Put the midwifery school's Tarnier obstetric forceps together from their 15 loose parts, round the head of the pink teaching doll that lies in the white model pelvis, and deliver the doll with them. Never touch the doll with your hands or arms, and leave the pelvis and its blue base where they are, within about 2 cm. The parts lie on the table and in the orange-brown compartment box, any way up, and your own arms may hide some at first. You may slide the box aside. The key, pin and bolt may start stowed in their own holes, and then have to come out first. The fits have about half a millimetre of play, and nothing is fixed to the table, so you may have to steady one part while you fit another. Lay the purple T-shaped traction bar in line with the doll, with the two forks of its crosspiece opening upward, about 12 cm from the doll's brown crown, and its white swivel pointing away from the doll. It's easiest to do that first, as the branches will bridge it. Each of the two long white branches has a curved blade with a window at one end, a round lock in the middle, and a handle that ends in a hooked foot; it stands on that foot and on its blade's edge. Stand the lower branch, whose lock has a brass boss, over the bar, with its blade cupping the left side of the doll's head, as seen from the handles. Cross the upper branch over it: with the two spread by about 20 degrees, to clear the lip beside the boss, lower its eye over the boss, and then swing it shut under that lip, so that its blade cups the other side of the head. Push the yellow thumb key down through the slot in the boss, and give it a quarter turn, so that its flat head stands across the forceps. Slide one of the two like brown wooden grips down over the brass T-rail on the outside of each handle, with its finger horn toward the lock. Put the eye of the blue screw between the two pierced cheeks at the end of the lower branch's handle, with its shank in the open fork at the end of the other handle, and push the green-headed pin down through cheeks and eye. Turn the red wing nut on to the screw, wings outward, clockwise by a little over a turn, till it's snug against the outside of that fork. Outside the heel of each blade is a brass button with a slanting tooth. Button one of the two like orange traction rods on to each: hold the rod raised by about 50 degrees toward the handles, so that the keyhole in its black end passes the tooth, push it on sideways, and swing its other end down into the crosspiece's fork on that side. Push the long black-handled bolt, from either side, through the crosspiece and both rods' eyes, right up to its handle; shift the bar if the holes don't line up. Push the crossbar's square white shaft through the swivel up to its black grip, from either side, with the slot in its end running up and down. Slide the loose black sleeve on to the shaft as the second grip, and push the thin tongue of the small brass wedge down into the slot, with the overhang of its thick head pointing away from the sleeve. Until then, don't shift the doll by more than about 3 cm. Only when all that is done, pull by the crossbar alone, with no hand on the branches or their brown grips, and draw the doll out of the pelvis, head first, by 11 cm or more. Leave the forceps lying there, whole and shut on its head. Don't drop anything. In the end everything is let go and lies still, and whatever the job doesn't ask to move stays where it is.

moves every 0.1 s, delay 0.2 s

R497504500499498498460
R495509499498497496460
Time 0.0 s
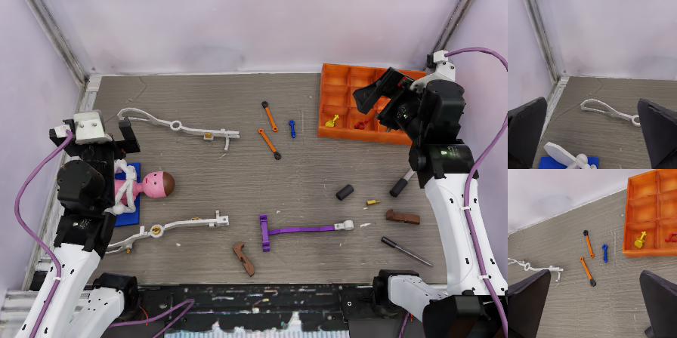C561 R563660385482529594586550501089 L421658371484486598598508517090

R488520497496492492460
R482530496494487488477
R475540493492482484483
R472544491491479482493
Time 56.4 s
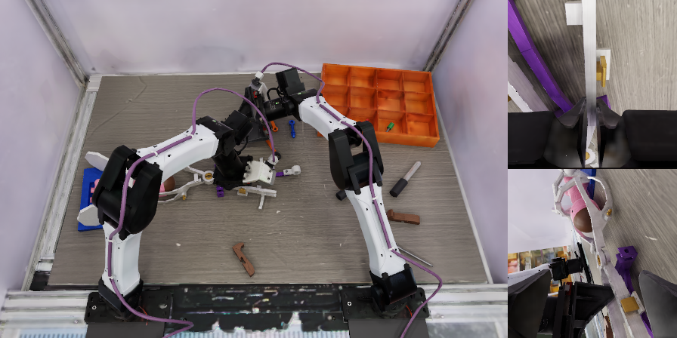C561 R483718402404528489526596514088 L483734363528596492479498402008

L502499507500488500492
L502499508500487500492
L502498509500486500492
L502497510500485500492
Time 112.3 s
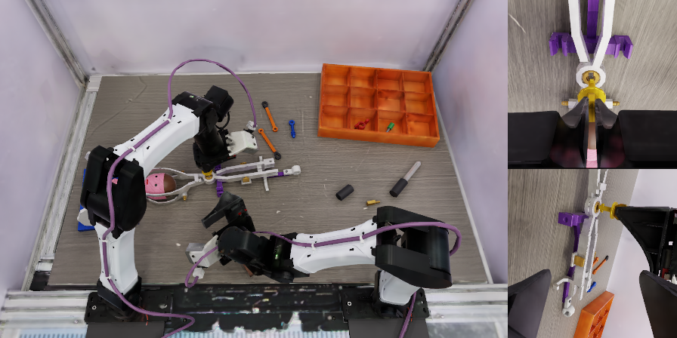C561 R480713340443547567476412541089 L470721371517598502518499402006

R494496499502500504500
R494497498502500504500
R495497498501500503500
R497498499
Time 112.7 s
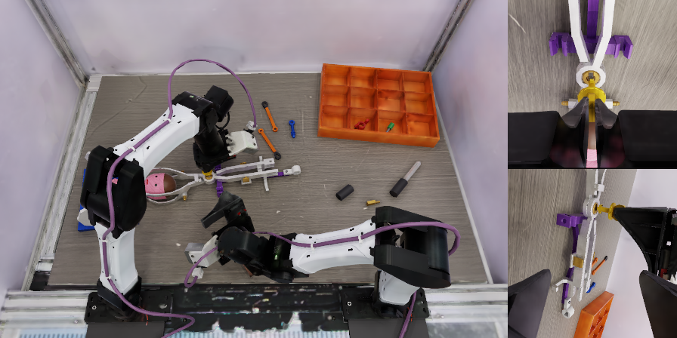C561 R480713340442545568478411540089 L470721371517598502518499402006

hold
hold
hold
hold
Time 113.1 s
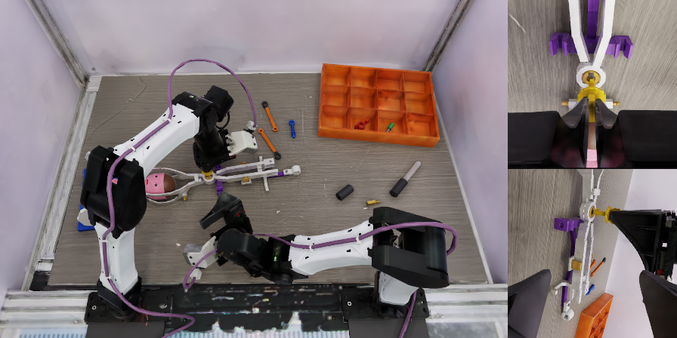C561 R479712340441543568480410539089 L470721371517598502518499402006

hold
L500502500
L500504500
L500506500
L500508500
L499510498
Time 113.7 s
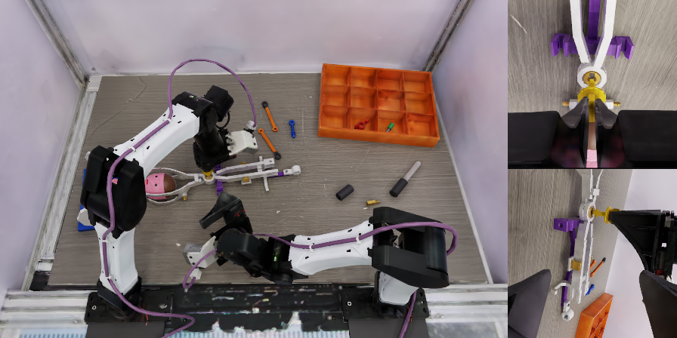C561 R479712340441543568480410539089 L470721372518598503518500402006

L499512497
L498512496
L497510495
L497509495
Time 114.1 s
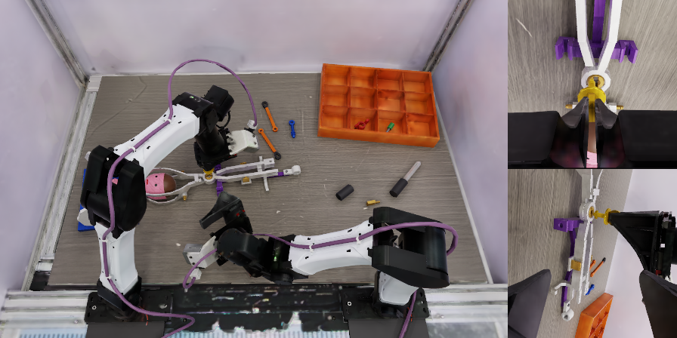C561 R479712340441543568480410539089 L470721372519598504518501402006

L497509495
L497509495
L497509495
L497509495
L497509495
L497508495
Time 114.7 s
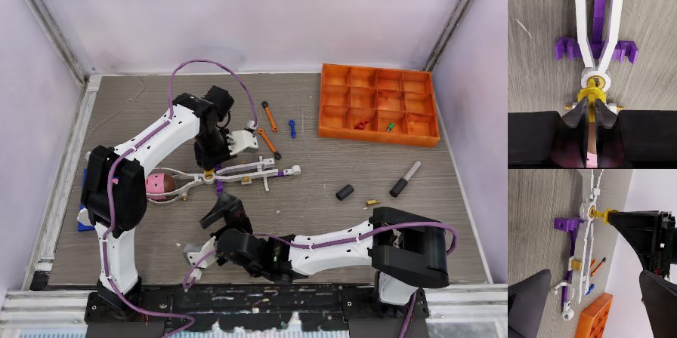C561 R479712340441544568480410539089 L470722372519598504518501402006

L497507495
L497506495
L497505495498500500495
L497504495
L497503494
L497502494
L497502494
L497502494
L496502493
L496503492
L496503491
L496504491
L496504491497500501495
L496505492496500501495
L496506492496500501495
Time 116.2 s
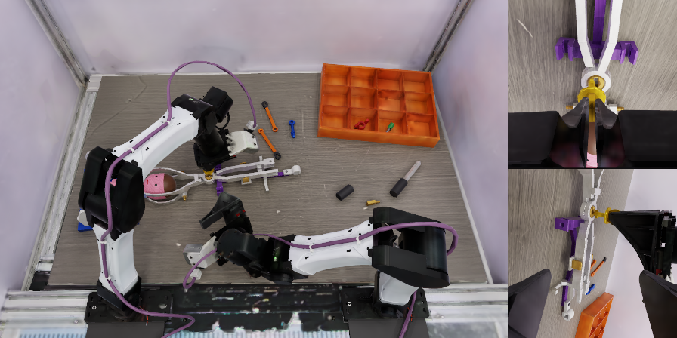C561 R479712340441544568479410540089 L470722372519598506518502402006

L496506493496500501495
L497507493496500501495
L497508493496500501495
L497508494496500501495
L497509494496500501495
L498510495496500501495
L498510495496500501495
L498510495496500501495
L498510495496500501495
L498510495496500501495
L498510495496500501495
L498510495496500501495
L498510494496500501495
L498510494496500501495
L498507496496500501495
L499504498496500501495
L499501499496500501495
L500498501496500501495
L499498498496500501495
L498497495497500501495
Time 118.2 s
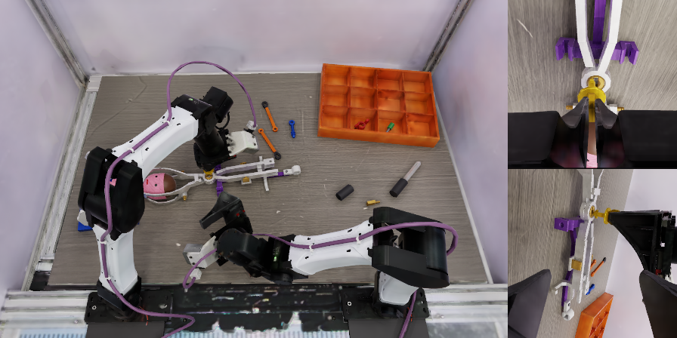C561 R479712340441544568480410540089 L470722372519598505518502402006

L498497494
L498497494
L497497495
L497497495
L497497495
L498497495
L498497496
L498497496
L499497497
L500497498
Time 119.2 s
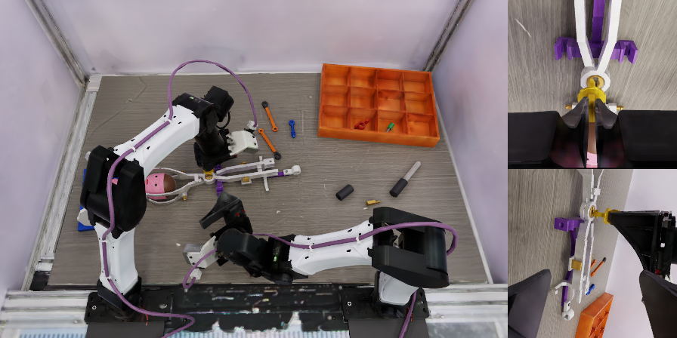C561 R479712340441544568480410540089 L470722372518598504518501402006

L502497502
L503497504
L503497505502500498495
L503497505
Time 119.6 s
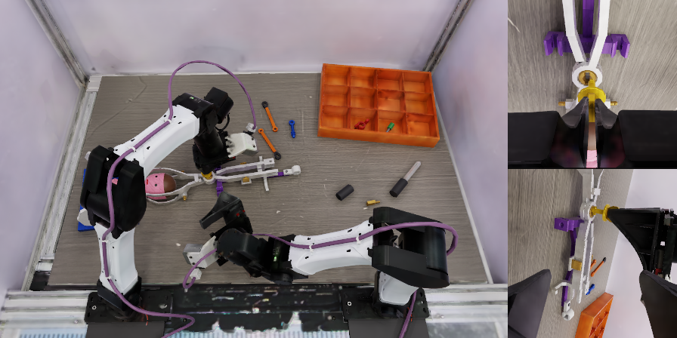C561 R479712340441544568480410540089 L469721370517599501518498402006

L503497504
L502497504
L502497504
L501498504
L500498503
L500499502
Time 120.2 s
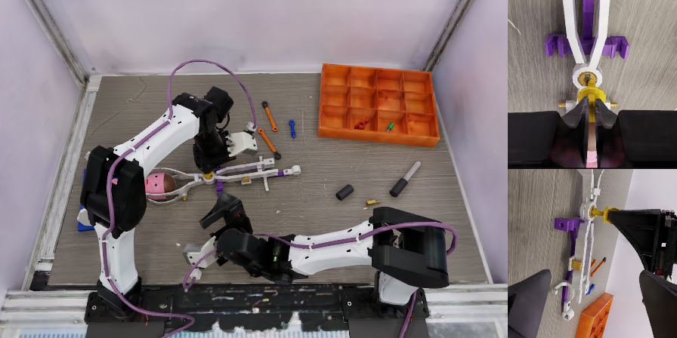C561 R479712340441544568480410540089 L470721370518598501518498402006

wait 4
L498499503
L498498504
L498498504
L497500502
L496502500
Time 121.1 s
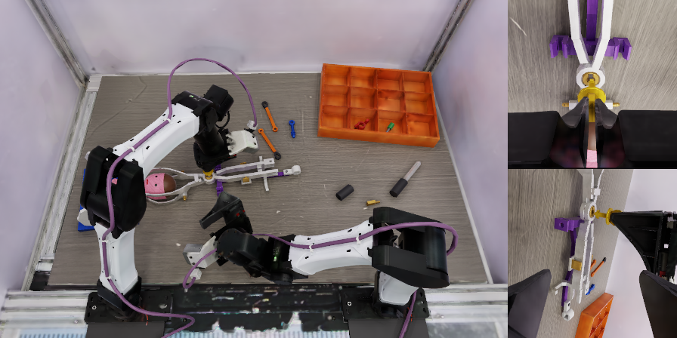C561 R479712340441544568480410540089 L471720372519598503517500401006

L496503499
L496503499
L496503498
L497503498
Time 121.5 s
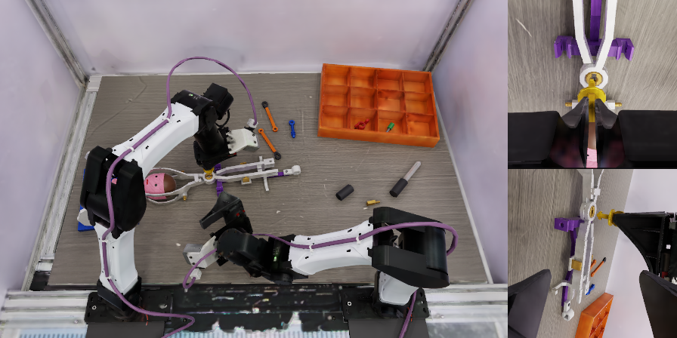C561 R479712340441544568480410540089 L470719372519598503517500402006

L498503498
L498503498
L499503499
L499503499
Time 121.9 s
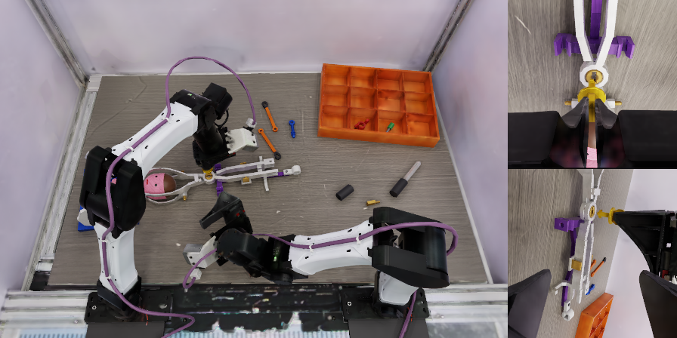C561 R479712340441544568480410540089 L470719372519598503518499402006

L499503499
L499503499
L499503499
L500503500
L500503499
L500503499
L499502500
L500502499
L500502500
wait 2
